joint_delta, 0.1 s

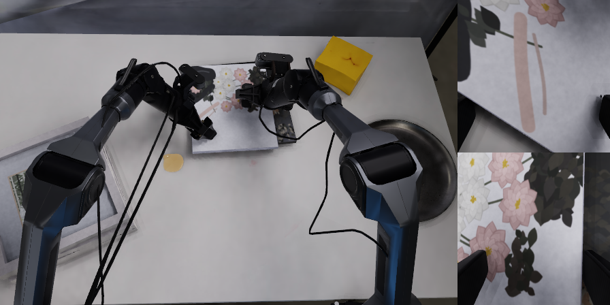R joints 22 131 -97 15 35 5, 518 -131 40, 40 26 -88, 6 -96 -26, 77. L joints -23 141 -115 -31 59 45, 467 19 31, 6 -48 -87, -78 -57 26, 100. Camera 1 3 860, 42 -6 -91, -5 -100 4

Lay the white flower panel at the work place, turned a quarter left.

R515500485494524526501 L496495503493501510500
